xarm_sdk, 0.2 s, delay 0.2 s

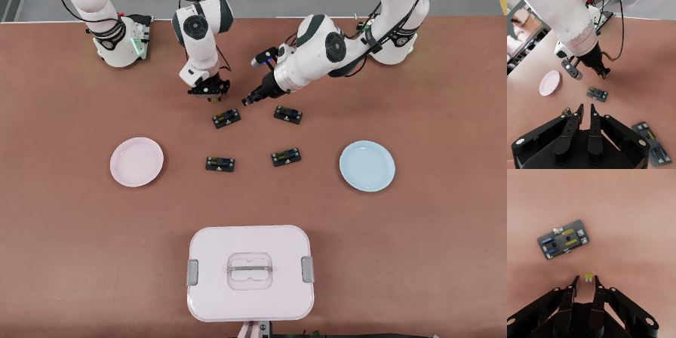R 205 -150 13, 0 1 -100, 2 -100 -1, 35. L 319 -14 169, -10 -62 -78, -69 61 -39, 18. Camera 869 28 1034, -35 -3 -94, -1 100 -2
right.set_servo_cartesian([204.8, -149.6, 13.1, -179.3, 0.0, 1.0])
right.set_gripper_position(333)
left.set_servo_cartesian([318.6, -14.1, 168.7, -153.6, -29.2, -144.7])
left.set_gripper_position(176)

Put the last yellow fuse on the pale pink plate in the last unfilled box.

right.set_servo_cartesian([207.8, -150.0, 11.5, -179.5, -0.4, 1.0])
right.set_gripper_position(331)
left.set_servo_cartesian([318.6, -14.1, 168.7, -153.6, -29.3, -144.7])
left.set_gripper_position(172)
